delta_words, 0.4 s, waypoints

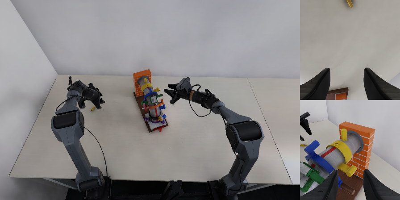R 97 714 569, -78 29 55, 58 0 82, 32. L -298 834 586, 26 90 35, -41 -22 88, 42. Camera 929, 0 82 57, 100 0 0

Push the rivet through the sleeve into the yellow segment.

R right 0 open 1 L left 69 down 26 near 26 tipnear 11 ccw 23 tipright 3 close 5
